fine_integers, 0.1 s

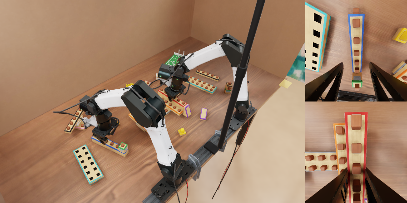R 324 -82 62, 18 -3 -98, 1 -100 4, 31. L 337 339 73, -1 1 -100, 34 -94 -1, 58. Camera -251 601 912, 52 -48 -70, -68 -73 0
32391,-8191,6224,30931,223,2758,3137,33715,33912,7298,-30891,-5374,68,5833

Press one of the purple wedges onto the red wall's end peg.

32963,-7968,7608,31151,69,3316,1896,33715,33915,7295,-30890,-5383,59,5928
